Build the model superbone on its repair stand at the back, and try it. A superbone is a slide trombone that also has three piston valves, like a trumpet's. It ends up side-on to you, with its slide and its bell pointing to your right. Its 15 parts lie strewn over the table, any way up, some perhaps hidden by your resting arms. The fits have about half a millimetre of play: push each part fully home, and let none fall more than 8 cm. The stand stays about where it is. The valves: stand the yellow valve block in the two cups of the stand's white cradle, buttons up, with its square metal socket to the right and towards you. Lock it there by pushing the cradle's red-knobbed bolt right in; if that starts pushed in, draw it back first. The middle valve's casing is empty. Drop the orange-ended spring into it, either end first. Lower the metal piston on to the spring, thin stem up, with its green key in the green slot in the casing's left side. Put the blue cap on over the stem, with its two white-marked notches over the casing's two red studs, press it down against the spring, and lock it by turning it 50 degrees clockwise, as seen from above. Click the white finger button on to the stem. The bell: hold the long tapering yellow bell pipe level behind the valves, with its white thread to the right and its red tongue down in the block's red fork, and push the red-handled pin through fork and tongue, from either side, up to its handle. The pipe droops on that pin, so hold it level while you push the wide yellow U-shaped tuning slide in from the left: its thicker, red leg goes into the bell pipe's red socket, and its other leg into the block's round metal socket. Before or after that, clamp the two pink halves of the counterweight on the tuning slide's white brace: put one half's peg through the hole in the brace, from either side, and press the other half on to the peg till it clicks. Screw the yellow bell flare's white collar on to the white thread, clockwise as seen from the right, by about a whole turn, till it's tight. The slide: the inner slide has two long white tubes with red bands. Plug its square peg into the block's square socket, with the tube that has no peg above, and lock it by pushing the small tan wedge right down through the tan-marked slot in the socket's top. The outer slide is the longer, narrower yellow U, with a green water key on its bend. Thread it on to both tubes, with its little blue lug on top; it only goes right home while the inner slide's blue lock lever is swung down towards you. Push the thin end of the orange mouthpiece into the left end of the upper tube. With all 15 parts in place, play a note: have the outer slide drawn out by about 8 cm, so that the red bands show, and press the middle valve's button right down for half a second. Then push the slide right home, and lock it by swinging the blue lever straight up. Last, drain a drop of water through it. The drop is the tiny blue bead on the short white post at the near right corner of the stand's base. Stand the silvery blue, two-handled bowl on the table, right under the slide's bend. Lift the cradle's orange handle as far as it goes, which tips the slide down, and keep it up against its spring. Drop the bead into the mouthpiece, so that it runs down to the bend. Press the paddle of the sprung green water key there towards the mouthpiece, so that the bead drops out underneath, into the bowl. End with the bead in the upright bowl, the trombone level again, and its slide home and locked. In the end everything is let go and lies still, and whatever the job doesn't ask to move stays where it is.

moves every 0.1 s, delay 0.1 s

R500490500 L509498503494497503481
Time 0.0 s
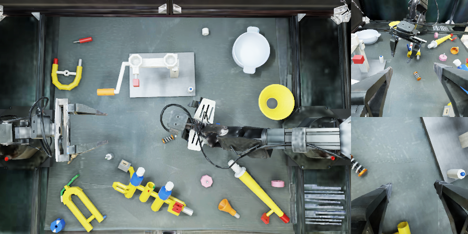C586 R514702267458583537527473592063 L460664259598520507508493401063

R500479500 L518495507488495505481
R498469500 L526493507485494507489
R494462500500501503500 L529493508485493509500
R492460500500501504500 L526500507488494513500
R493460499499500504500 L521508505492495516500
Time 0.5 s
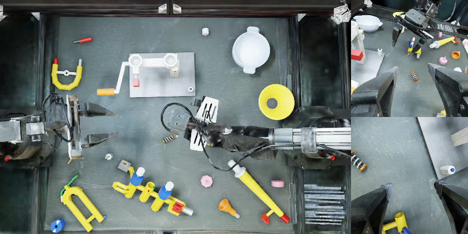C586 R516694267461584537527472592063 L468666262593535510520475405045

R493460499499500504500 L515514504496497519500
R493461501499501503500 L511516504498497520500
R493462508498502505500 L512513503497496520500
R493463515497503506500 L514510503497496518500
R492464526495505508500 L518503499495496515500
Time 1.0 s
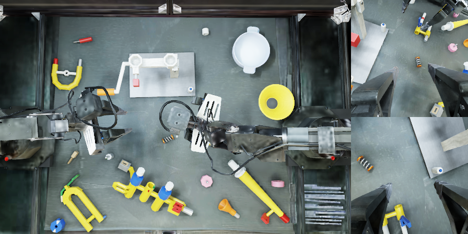C586 R515683267460585535526474593063 L471674263579560511533473409045

R491465535494507509500 L521499495491495512500
R492469532495507509500 L518496493492496508500
R491469532494507510500 L519496491491495507500
R490466533494506511500 L520495490490494508500
R491467532495506511500 L518495490491495507500
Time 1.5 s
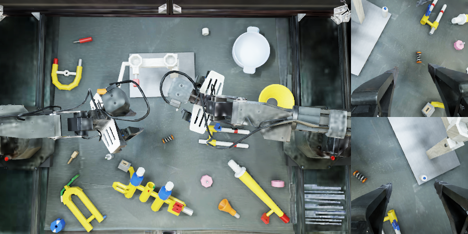C586 R513674278456585531534484593063 L477677262565576509546470417045

R492468532495507510500 L519497487489495509500
R492467531495506510500 L522497484487494511500
R492469529496506509500 L524498480486493513500
R494473527496505508500 L524498478486494513500
R494479520497504507500 L523499476486494513500
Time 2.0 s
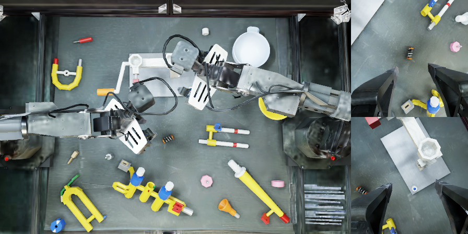C586 R511664291450582527543496590063 L485680255547588498563465431045

R495483517498503506500 L521498474486494514500
R495485514499503504500 L520497473486494514500
R494486513499502504500 L519497470486495514500
R495488511499502504500 L517497469486496515500
R496488511500502504500 L516496469486497515500
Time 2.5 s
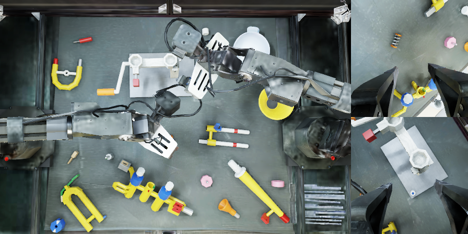C586 R510661295448581526546501589063 L492683244525595482579470446045

R497489509500501503500 L514495468487497515500
R497490507 L512495467487497516500
R497491507 L510494466488498516500
R497492507 L509493466488499516500
R497491506501501502500 L505493467488501517500
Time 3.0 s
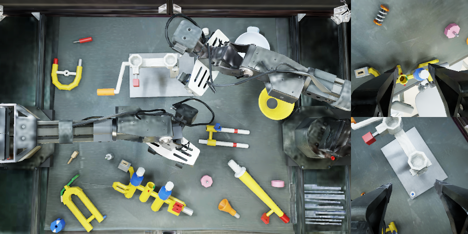C586 R510661296448581525546502589063 L497685232500593464589484457045

R497491506501501502500 L503492468488501517500
R497492506501501503500 L501491470490502517500
R497491506502501503500 L500490471490503516500
R497491506501501503500 L497490475492504514500
R498493506 L496490478493504511500
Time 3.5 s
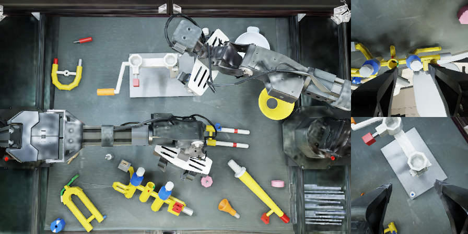C586 R510661296448581525546502589063 L498687221473583451591504458045

R497492506501501502500 L495493482495503507500
R498493506 L495495484497502503500
R497492506501501502500 L497493487
R497491506501501503500 L497493489
R497491506501501503500 L495495491
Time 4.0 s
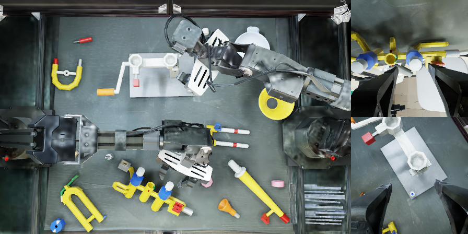C586 R510661296448582525546502589063 L497689217466578448589510456045

R497491506501502503500 L495495492
R497491506501502503500 L496491492499502498500
R497491506501501503500 L497489493499502497500
R497491505501501503500 L497490492499502497500
R497491505501501503500 L497490492499501497500
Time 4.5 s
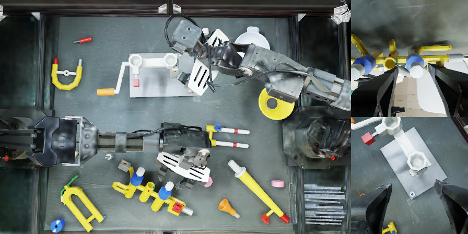C586 R510661296448581525546502589063 L495692215465578448589511456045

R497492506501501502500 L498488492499501496500
R497492506501501502500 L498486493499502496500
R497491506501501503500 L499483494499502496500
R497491506501501503500 L500481496499501496500
R497491506501501503500 L500481496499501496500
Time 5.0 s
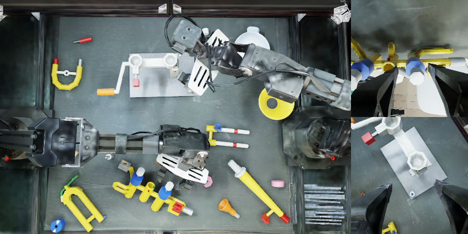C586 R510661296448582525546502589063 L495695214465578448589511456045

R497491506501501503500 L499481496499502497500
R497491506501501503500 L499480496499502497500
R497491506501501503500 L500480496499502496500
R497491506502501503500 L501480495499501496500
R498491506501501503500 L501481496499501496500
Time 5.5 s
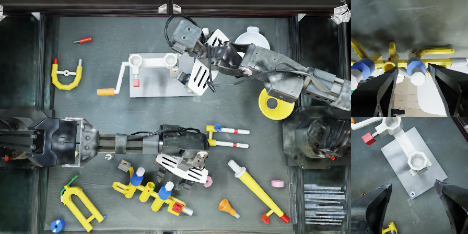C586 R510661296448581525546502589063 L494695214464578448589512456045

R498491505 L501481495499501496500
R498491505 L501481495499501496500
R498491505 L501481495499501496500
R498491506 L500480495499502496500
R498491505 L500480496499502496500
R498491506 L501480496499501496500
R498491506 L501481495499501496500
R498491506 L501481496499501496500
R498491506 L501480495499502496500
R498491506 L500480496499502496500
R498492505 L501480496499501496500
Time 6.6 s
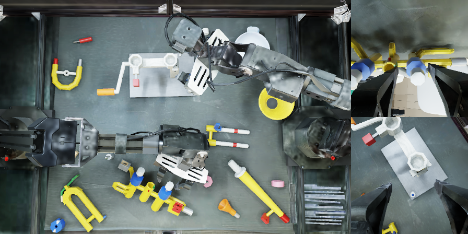C586 R510660296447581525546502589063 L494695214464578448589512456045

R498493503 L501481496499501496500
R499496502 L501480495499501496500
R499496501 L501481496499501496500
R499496501 L500480495499502496500
R499496501 L500480495499502496500
R499496501 L501481495499501496500
R499496501 L501481495499501496500
R499497501 L501480496499501496500
R499497500 L500480495499502496500
R500497501 L501480496499501496500
R499496500 L501481495499501496500
R500497501 L501481495499501496500
R500496501 L501480496499501496500
R500498501 L498486490498502496500
R500497501 L496490484498503495500
R500498500 L496489485499502496500
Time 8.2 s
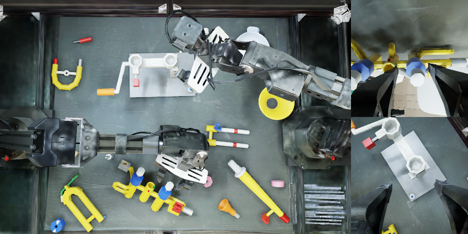C586 R509659297446580526546502589063 L494696213464577448589511456045

R500497500 L496488486499502496500
R500498501 L496488487499502495500
R499497500 L497488490499502496500
R500498500 L497486490498502496500
L497486491498501496500
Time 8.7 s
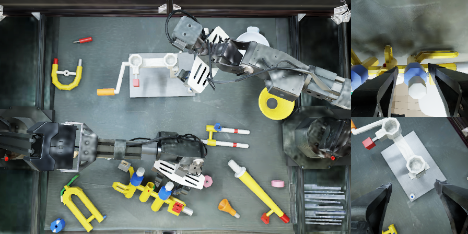C586 R509659297446580526546502589063 L493699209464578448589511455045

L498486492499501496500
R499497500 L499485492499501496500
L498485491499502496500
L498486492499502496500
L498485491498502496500
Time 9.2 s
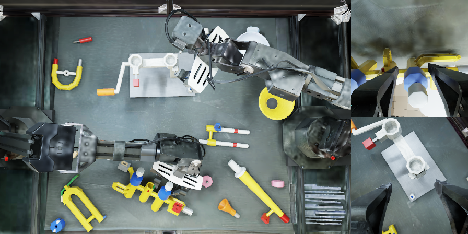C586 R509659297446580526546502589063 L492702208465578448589511456045

L498484492499502497500
L499482493499502497500
L499482494499502497500
L499482494499502497500
L500481494499502496460
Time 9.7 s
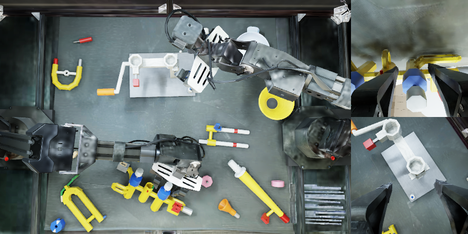C586 R509659297446580526546502589063 L492702208465578448589510456045

L500480494499502496460
L500481494499502497469
L500481495499501497472
L500481495499502497472
L500481495499502497472
L500481495499502497490
L500481495499502496490
L501480494498501496490
L500481494498501496490
L500481495499501497490
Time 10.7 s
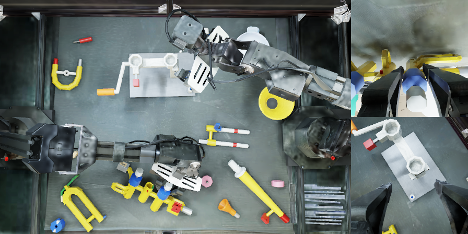C586 R509659297446580526546502589063 L491702207465578448589510455029

L500481495499502497490
L501481495499502497490
L501481495499502496490
L501481495499501496490
L501481495499501496490
L501481495499501497523
L501481495499502497523
L501481495499502496520
L502481495499501496500
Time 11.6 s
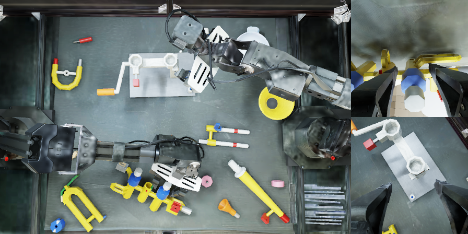C586 R509659297446580526546502589063 L491702207465578448589511455050

L502481494498501496500
L501481494498501496500
L501481495499501496500
L504474500499501497500
L507467504499502496500
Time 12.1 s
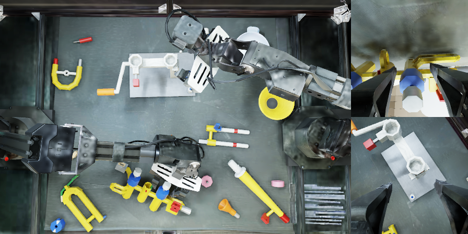C586 R509659297446580526546502589063 L491702207465578448589510455051

L509464506499501496500
L510465508499500496500
L509468509499500496500
L509470508499500496500
L507473505499500496500
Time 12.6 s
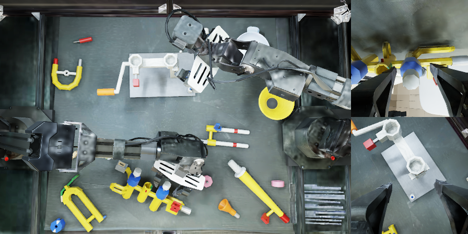C586 R509659297446580526546502589063 L493695210464578448588510454051

L506475504499500496500
L505477503499500497500
L505478502499500497500
L504481502500500497500
L503484500500500497500
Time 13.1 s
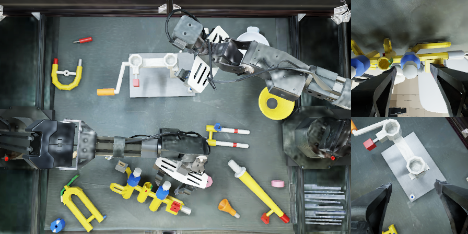C586 R509659297446580526546502589063 L494692212465578448588510454051

L503485500499500497500
L503485500499501497500
L503485500499501497500
L503485500499500497500
L502486500499500497500
